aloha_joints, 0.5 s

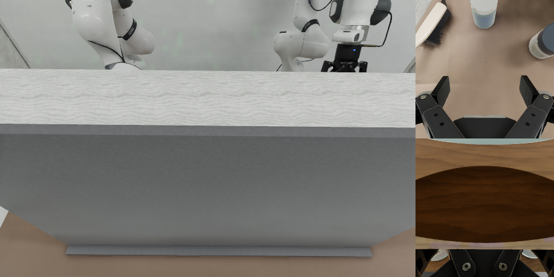R joints -6 16 14 -102 -74 170 75, 780 -242 273, 86 0 -52, 1 -100 0, 77. L joints -16 -61 16 -158 18 127 -8, 372 448 273, 47 0 -88, 0 -100 0, 88. Camera 1055 -30 879, -60 0 -80, -1 100 1
[-0.282, -1.060, 0.287, -2.759, 0.312, 2.214, -0.132, 1.00, -0.100, 0.281, 0.249, -1.786, -1.285, 2.969, 1.314, 0.88]

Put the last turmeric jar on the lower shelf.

[-0.282, -1.060, 0.287, -2.759, 0.312, 2.214, -0.132, 1.00, -0.105, 0.272, 0.254, -1.797, -1.288, 2.968, 1.319, 0.42]
